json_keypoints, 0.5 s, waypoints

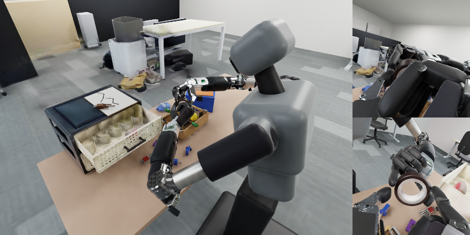R 360 10 233, -52 82 -25, 74 58 34, 61, tips 23 3 163, 10 76 151, -2 34 79, -16 33 80, -26 24 71. L 361 10 231, 52 -82 24, -85 -47 24, 52, tips -23 7 164, -11 71 149, 2 34 81, 17 33 81, 27 23 72. Camera -56 613 679, 49 -64 -59, -80 -61 0
{"right": {"points": [422.4, -87.7, 262.9, 330.1, -13.0, 218.8, 390.3, 33.8, 246.7], "thumb": [22.6, 2.7, 163.3], "index": [9.9, 76.4, 151.2], "middle": [-1.9, 34.0, 79.4], "ring": [-16.1, 33.3, 79.9], "little": [-25.7, 24.3, 71.3]}, "left": {"points": [298.2, 108.2, 202.6, 330.0, -7.0, 240.1, 391.0, 26.6, 222.8], "thumb": [-22.9, 6.6, 164.1], "index": [-10.6, 70.5, 149.3], "middle": [1.6, 33.9, 81.0], "ring": [17.0, 32.6, 80.6], "little": [26.6, 23.3, 71.8]}}

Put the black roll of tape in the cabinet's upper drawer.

{"right": {"points": [434.2, -107.1, 269.4, 339.1, -34.6, 224.0, 405.0, 16.5, 254.5], "thumb": [22.6, 2.8, 163.3]}, "left": {"points": [297.8, 108.1, 202.6, 351.6, 5.0, 233.9, 368.7, 14.5, 229.1]}}
